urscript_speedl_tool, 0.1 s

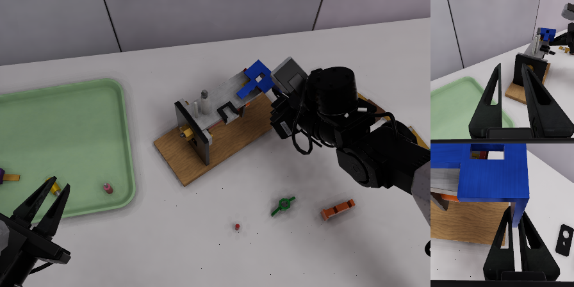R 114 805 406, -47 53 71, 74 -20 64, 6. L -210 655 185, 46 0 89, 89 0 -46, 19. Camera 912, 0 93 36, 100 0 0

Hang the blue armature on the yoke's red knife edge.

speedl(in_tool([-0.003, -0.031, 0.019, 0.02, -0.01, 0.20]), a=5) # right
rq_move(255) # right
speedl(in_tool([0.000, 0.000, 0.000, 0.00, 0.00, 0.00]), a=5) # left
rq_move(201) # left
